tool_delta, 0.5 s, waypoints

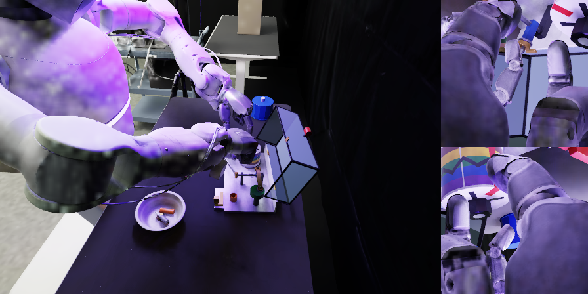R 63 551 644, 17 93 33, -94 25 -23, 26, tips -49 -74 195, -45 -111 199, -27 -77 97, -7 -80 92, 12 -87 82. L 60 539 721, -1 88 -48, 100 -1 -4, 29, tips -48 72 190, -45 114 195, -27 81 97, -7 82 90, 12 88 79. Camera 653, 0 63 78, 100 0 0

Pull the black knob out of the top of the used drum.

R500500500500500500502t500500500i500500500 L497525500501499497503
